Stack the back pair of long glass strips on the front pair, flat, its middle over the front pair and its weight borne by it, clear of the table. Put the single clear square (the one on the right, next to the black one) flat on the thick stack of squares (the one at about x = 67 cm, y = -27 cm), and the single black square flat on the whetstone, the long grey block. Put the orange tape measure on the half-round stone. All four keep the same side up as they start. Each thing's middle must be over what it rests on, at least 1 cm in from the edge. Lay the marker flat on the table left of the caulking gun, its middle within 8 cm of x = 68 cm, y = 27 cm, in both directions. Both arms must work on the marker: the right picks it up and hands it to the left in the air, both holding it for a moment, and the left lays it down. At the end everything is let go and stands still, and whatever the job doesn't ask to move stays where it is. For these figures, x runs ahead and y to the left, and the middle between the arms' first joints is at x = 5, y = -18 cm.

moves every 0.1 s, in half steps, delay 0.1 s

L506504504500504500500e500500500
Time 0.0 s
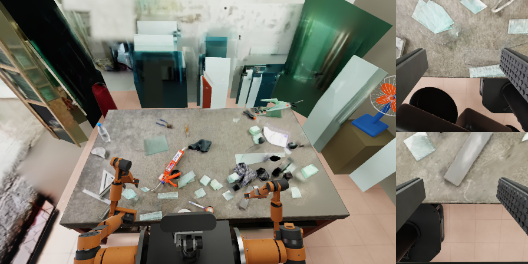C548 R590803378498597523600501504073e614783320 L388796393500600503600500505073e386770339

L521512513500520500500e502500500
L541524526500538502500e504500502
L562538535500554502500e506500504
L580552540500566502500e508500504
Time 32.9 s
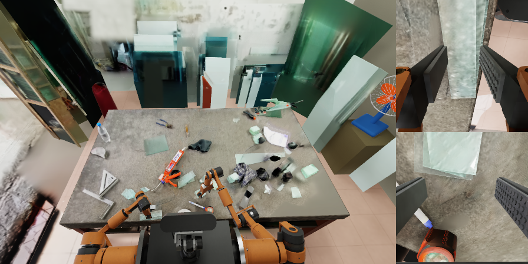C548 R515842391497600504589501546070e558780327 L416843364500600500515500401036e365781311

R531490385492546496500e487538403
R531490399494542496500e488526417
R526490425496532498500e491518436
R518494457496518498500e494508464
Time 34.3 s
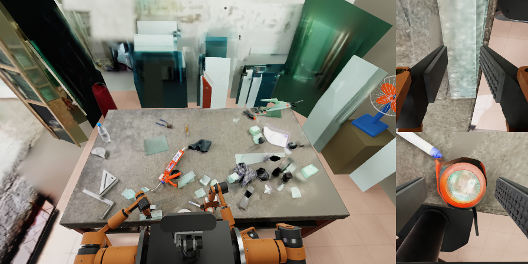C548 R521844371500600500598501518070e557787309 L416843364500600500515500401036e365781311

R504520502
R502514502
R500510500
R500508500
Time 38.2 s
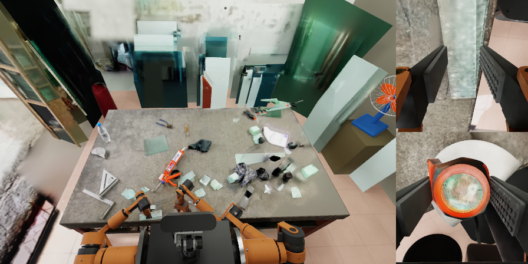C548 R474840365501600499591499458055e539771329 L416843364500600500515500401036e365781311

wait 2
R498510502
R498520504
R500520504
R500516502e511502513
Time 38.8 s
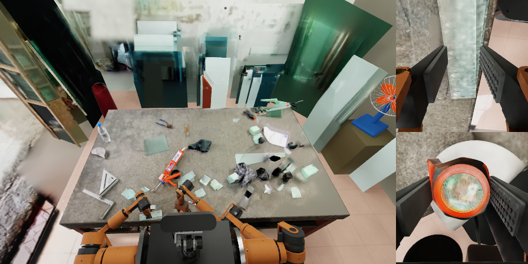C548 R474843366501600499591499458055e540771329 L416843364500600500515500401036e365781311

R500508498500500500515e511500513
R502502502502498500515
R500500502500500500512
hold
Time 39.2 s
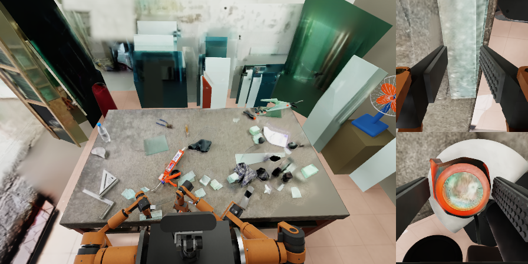C548 R473844365501600500591499458067e541771331 L416843364500600500515500401036e365781311

hold
hold
hold
R500492500
R500482498
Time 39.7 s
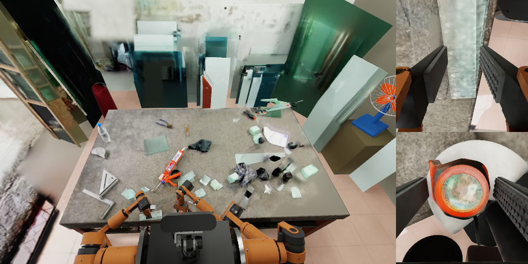C548 R473843366501600499591499458067e540770331 L416843364500600500515500401036e365781311

R500478500
R500476500
R500478500e509494520
R500478500e511492525
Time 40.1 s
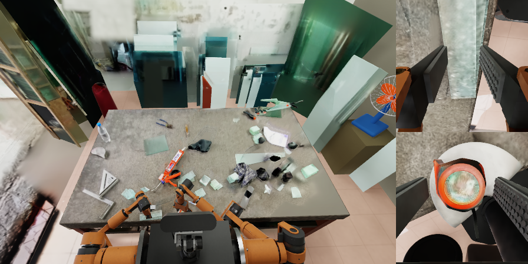C548 R473838365500600499591500458067e541770332 L416843364500600500515500401036e365781311

R500478502500498500474
R500478502500500500474
R500478500500500500481
R500478500
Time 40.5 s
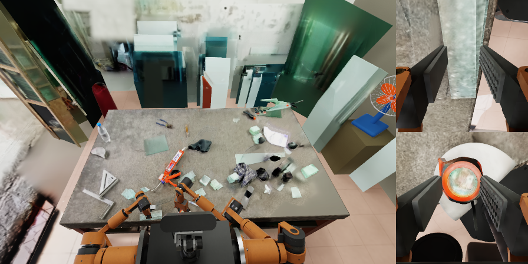C548 R473834366500600499591499459038e541768336 L416843364500600500515500401036e365781311

R500488500e507494514
Re507496512
hold
hold
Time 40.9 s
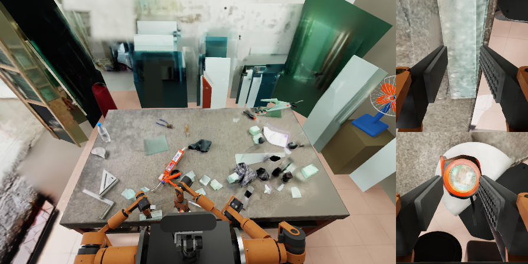C548 R473832365500600499591499459039e542767337 L416843364500600500515500401036e365781311

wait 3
R502500502500498500500e504502502
R504502506502492500500e508502504
R509502512502484502500e516502511
R515502517502474502500e523502517
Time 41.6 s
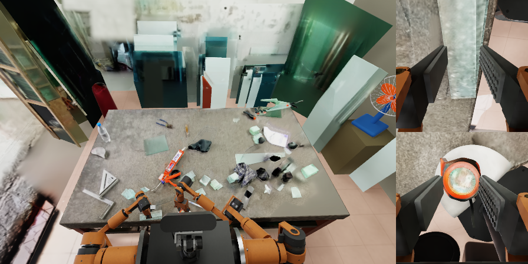C548 R474832367500600500595500468039e544767339 L416843364500600500515500401036e365781311

R519504521502468500500e525500521
R523506523504462500500e529498523
R527506525504456500500e537500528
R533506528502452500500e539496530
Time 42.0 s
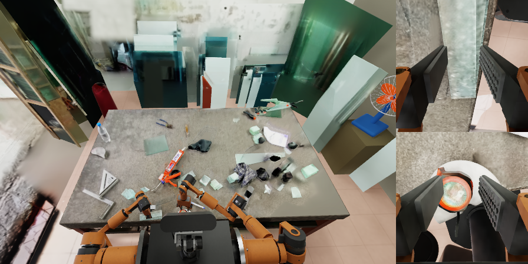C548 R479833372499600502600501499039e551767344 L416843364500600500515500401036e365781311

R535506528502448498500e543496530
R539508526502448498500e545494532
R541508524502446498500e551494532
R545508522502444498500e551492530
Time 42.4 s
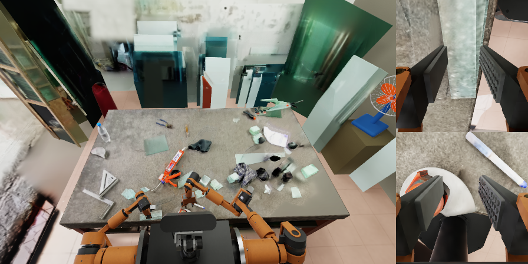C548 R486834376499600503594500535039e559766350 L416843364500600500515500401036e365781311

R545506520500444498500e551490528
R545508516500448498500e549488528
R545508514500450498500e547488524
R546506510498452496500e543488522
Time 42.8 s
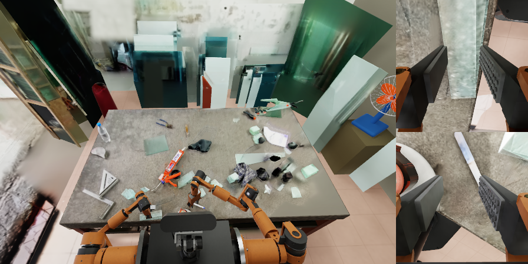C548 R496836380499600502571499571039e569764355 L416843364500600500515500401036e365781311

R542506508498458498500e539488520
R538506506498462498500e537488518
R534504504498466498500e531488513
R528502503498474498500e526492511
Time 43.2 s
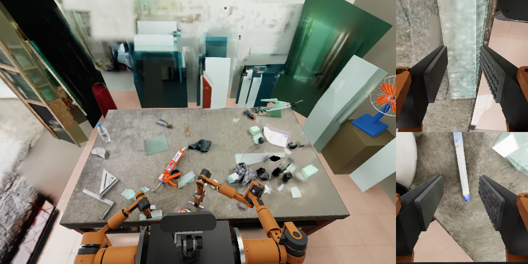C548 R504837381500600500544500590039e578762359 L416843364500600500515500401036e365781311

R520502503498482500500e518494507
R512502501498488500500e512496505
R506500500e504498502
hold
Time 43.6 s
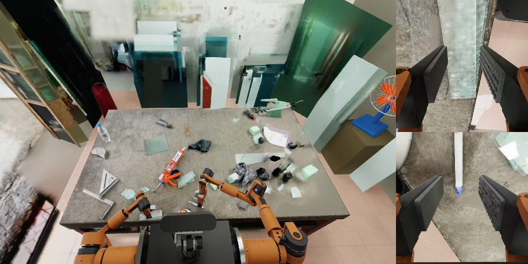C548 R507837381500600500538500592039e580761360 L416843364500600500515500401036e365781311

hold
hold
hold
R492506498500502500488
R484510495500502500488
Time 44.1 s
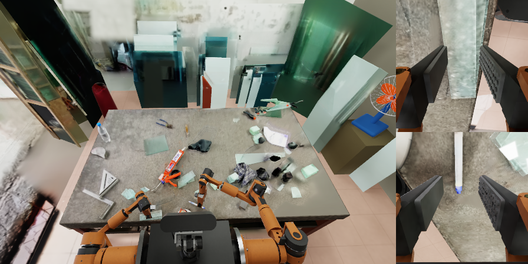C548 R506838381500600500538500592037e579762359 L416843364500600500515500401036e365781311

R490516496500502500491e483528473
R496522498e486536465
R500526498
R500524498
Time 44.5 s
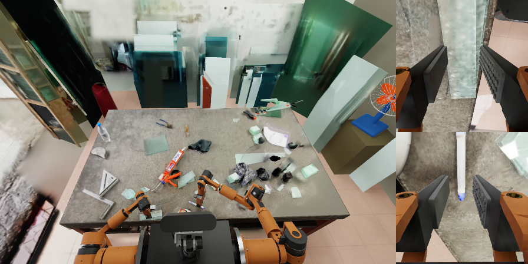C548 R505842381500600500539500592026e577766355 L416843364500600500515500401036e365781311

R500524498e491528470
R500524498e486532463
R498524496
R500524498
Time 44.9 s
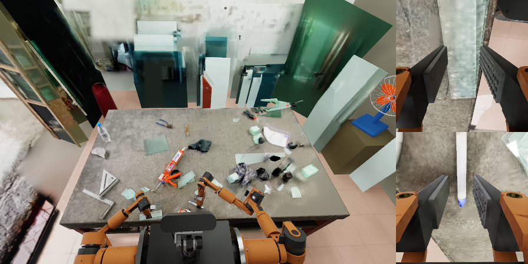C548 R505847380500600500539500592026e575770350 L416843364500600500515500401036e365781311

R500516500
R500510500e487522471
R500506500500498500482e487520473
R500504494498500500482
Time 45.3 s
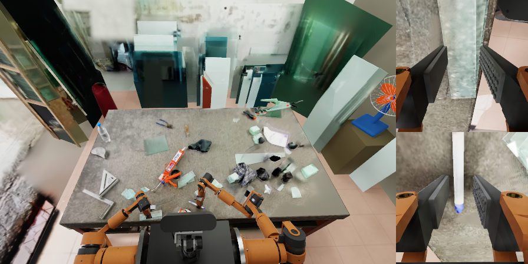C548 R505850381500600500539500592020e574772347 L416843364500600500515500401036e365781311

R500500498500500500489
hold
hold
hold
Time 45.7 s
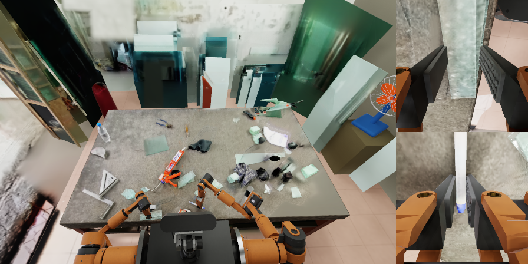C548 R505850381500600500539500592010e573773347 L416843364500600500515500401036e365781311

R500490500
R500480500
R500478502
R500478502
R500476500e492504494
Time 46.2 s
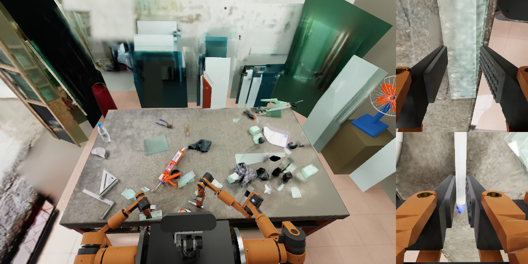C548 R505845380500600500538500592010e573772347 L416843364500600500515500401036e365781311

R500476500e492504492
R500478500
R500478500
R500478500
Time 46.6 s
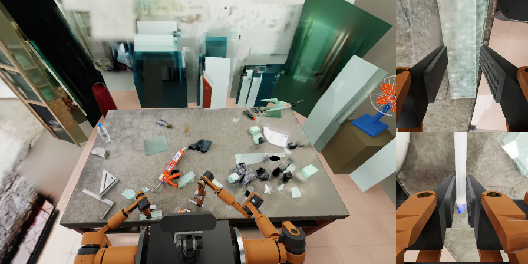C548 R505840381500600500539500592010e572772347 L416843364500600500515500401036e365781311

R500478500
R500488500
hold
hold
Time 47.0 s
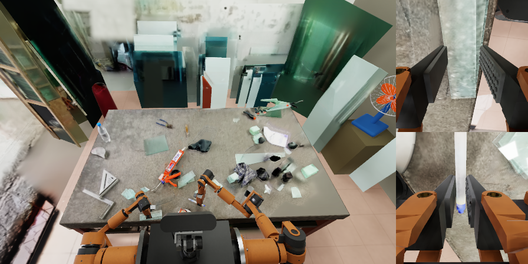C548 R505838381500600500539500592010e572772348 L416843364500600500515500401036e365781311

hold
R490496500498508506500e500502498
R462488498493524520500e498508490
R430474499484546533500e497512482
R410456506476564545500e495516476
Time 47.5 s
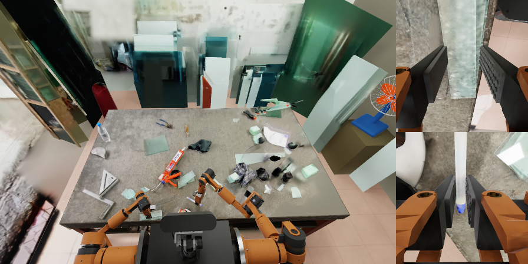C548 R494833381481598494560516578010e572773345 L416843364500600500515500401036e365781311

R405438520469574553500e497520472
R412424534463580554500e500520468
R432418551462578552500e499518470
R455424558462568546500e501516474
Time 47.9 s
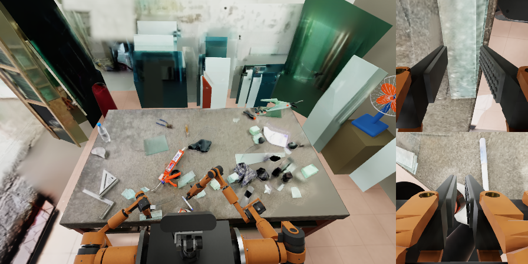C548 R478818388444583492577555532009e571776340 L416843364500600500515500401036e365781311

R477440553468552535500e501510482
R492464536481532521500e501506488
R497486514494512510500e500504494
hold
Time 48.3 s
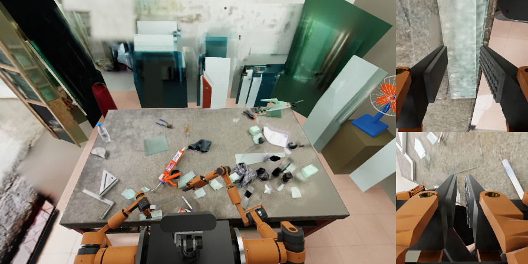C548 R475810396429571497571571502009e571778337 L416843364500600500515500401036e365781311

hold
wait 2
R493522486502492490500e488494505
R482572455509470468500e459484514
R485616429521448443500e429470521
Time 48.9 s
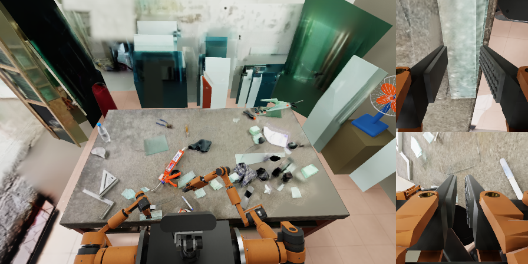C548 R473821389443582491580557518009e565775339 L416843364500600500515500401036e365781311

R511628432530436425500e413460522
R544606462534434419500e411454520
R562566495531444429500e427458515
R548528510520466455500e454472508
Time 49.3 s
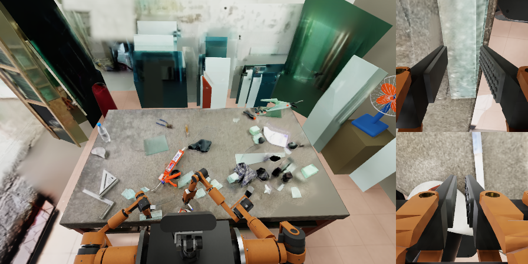C548 R481840382492600496580509559009e553770342 L416843364500600500515500401036e365781311

R518506507509488482500e480488501
hold
hold
hold
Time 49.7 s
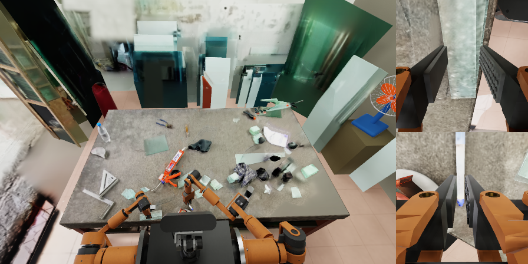C548 R484841383500600500578500563009e548767342 L416843364500600500515500401036e365781311

hold
R500500500500500500515
R500500500500500500515
R500500500500500500511
hold
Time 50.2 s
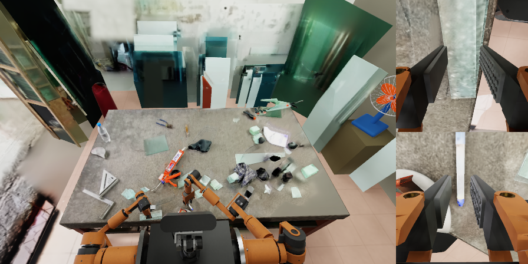C548 R484841383500600500578500563022e548767342 L416843364500600500515500401036e365781311

hold
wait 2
R498512500
R498522500
R498524500
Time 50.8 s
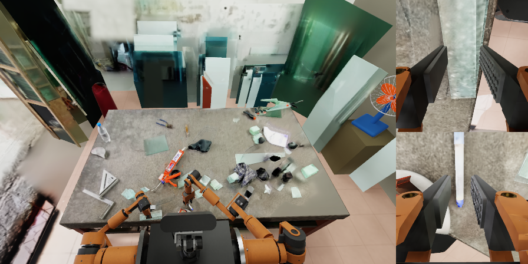C548 R484843384500600500578500563022e548767342 L416843364500600500515500401036e365781311

R498526498
R498526498
R500524500
R500518500
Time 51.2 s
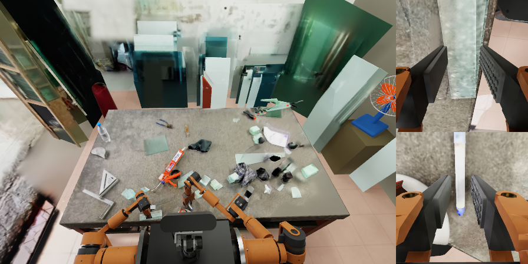C548 R484848384500600500578500563022e548768341 L416843364500600500515500401036e365781311

R500510500
R500504500500500500485e506496508
R500502500500500500485e506496510
R500500502500500500491
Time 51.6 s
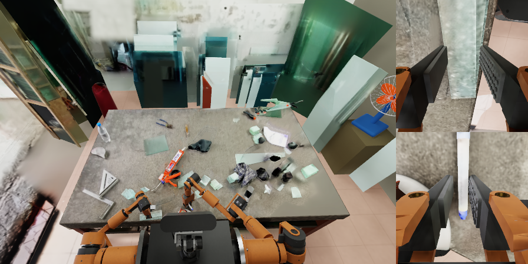C548 R483850383500600500578500563010e548768341 L416843364500600500515500401036e365781311

hold
hold
hold
R498490500
R500480498
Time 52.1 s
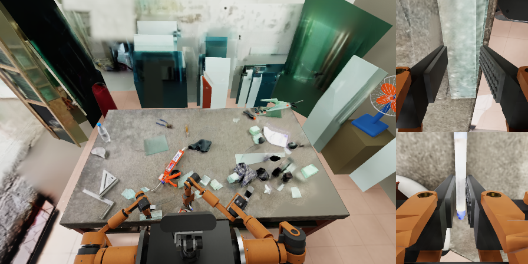C548 R483850383500600500578500563010e548767342 L416843364500600500515500401036e365781311

R500476500
R500478502
R500478500
R500478500
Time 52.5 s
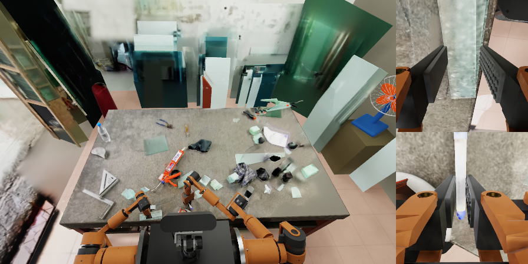C548 R483845383500600500578500563010e548767343 L416843364500600500515500401036e365781311

R500478500
R500476500
R500476502
R500476502
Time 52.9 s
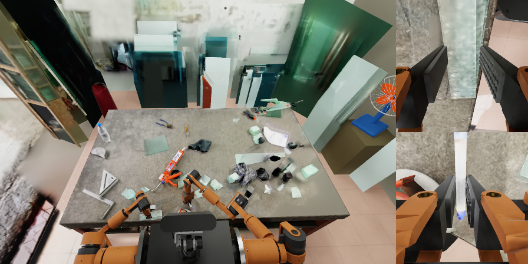C548 R483840383500600500578500563010e549766344 L416843364500600500515500401036e365781311

R500486500
hold
hold
hold
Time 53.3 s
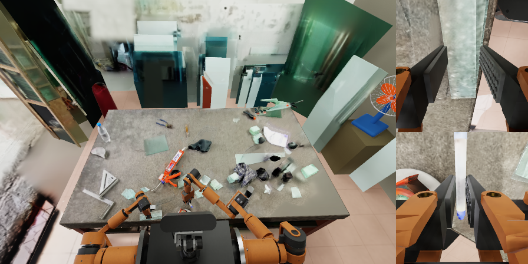C548 R483838383500600500578500563010e550766345 L416843364500600500515500401036e365781311

R488492501496510510500e510504500
R464466508486536535500e536516504
R448426532477562561500e566528503
R461388560473574571500e580530500
R490376580475570565500e578526498
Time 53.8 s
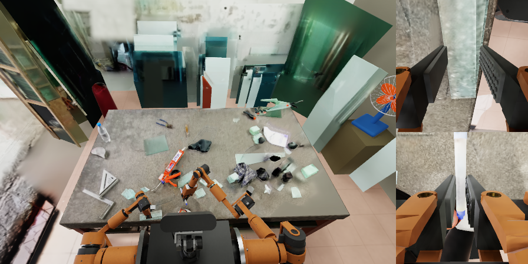C548 R474822390460591493588540524010e559769345 L416843364500600500515500401036e365781311

R509410562484544543500e554516499
R509464526495516516500e522506499
R502494504
hold
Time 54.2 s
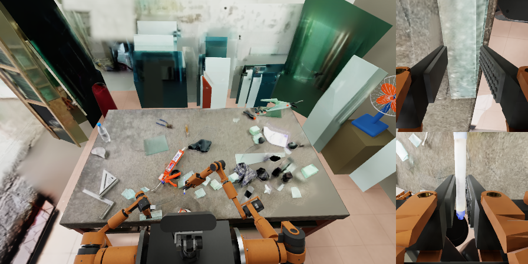C548 R475811398443582497582557504010e567772345 L416843364500600500515500401036e366781311

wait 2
L504496508502496500500e506502502
L517490531502482496500e520504511
L531482558502464490500e537504524
L546470580503450484500e554506535
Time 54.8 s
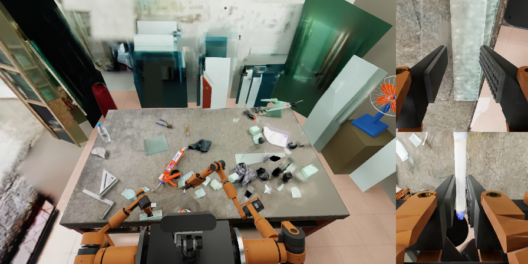C548 R475811398443582497582557504010e567772345 L419840370503600502529501404036e371782314

L560460593501438478500e570504541
L573450602497430472500e582498548
L585442602494428468500e592492554
L598434597488428463500e600484555
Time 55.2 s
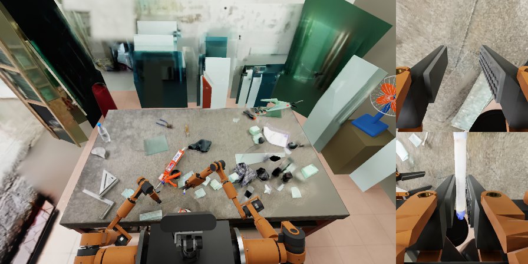C548 R475811398443582497582557504010e567772345 L436829394524597506577485438036e389780325

L602428585482432461500e600478555
L609426573476436459500e600472551
L611426557474444461500e596468545
L604428545474454465500e584466536
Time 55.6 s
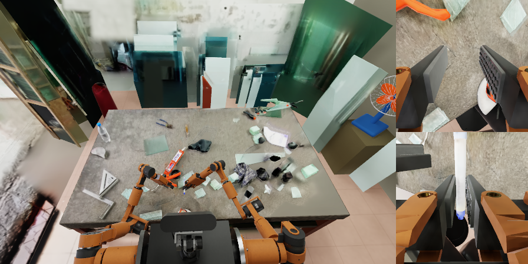C548 R475811398443582497582557504010e567772345 L456816407546589506587456479036e406776333

L589440530475466469500e569468527
L569452519481476477500e551476518
L542470510489488487500e529484511
L516490503496496494500e512494505
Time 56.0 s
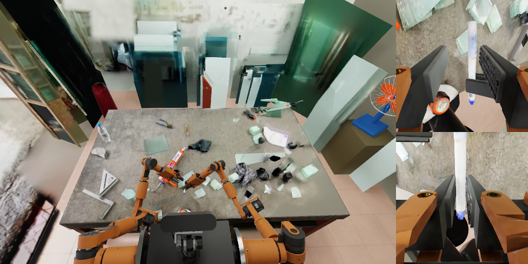C548 R475811398443582497582557504010e567772345 L471805412560580504580440503036e418771338

L504498500
hold
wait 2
L502504502500500500495
L506508502500500500495
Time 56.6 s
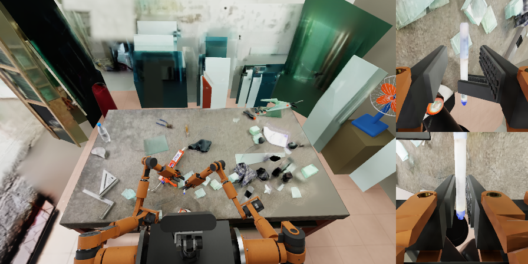C548 R475811398443582497582557504010e567772345 L471805412560580504579439504035e418771338

L508510502e466504504
L506510502e454506506
L502510500500500500494
L504508500498500500494
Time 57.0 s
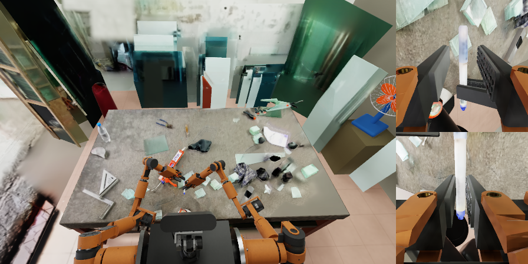C548 R475811398443582497582557504010e567772345 L473807412561579504579439504029e413771339

L506506500e472500507
L504506500e464502504
L500506502
L502506502
